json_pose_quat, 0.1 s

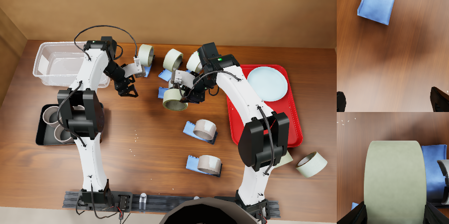R 385 -24 168, 0 54 -84, 100 -7 -4, 48. L 441 180 114, -4 -47 -88, -94 -29 20, 79. Camera 0 13 908, 39 2 -92, 5 -100 0
{"right": {"position": [0.385, -0.024, 0.168], "rotation": [0.206, -0.705, -0.651, -0.192], "gripper": 0.048}, "left": {"position": [0.441, 0.180, 0.114], "rotation": [0.213, 0.794, -0.556, 0.123], "gripper": 0.079}}

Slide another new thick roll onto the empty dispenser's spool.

{"right": {"position": [0.399, -0.020, 0.139], "rotation": [0.183, -0.697, -0.661, -0.207], "gripper": 0.004}, "left": {"position": [0.469, 0.146, 0.099], "rotation": [0.280, 0.657, -0.655, 0.246]}}
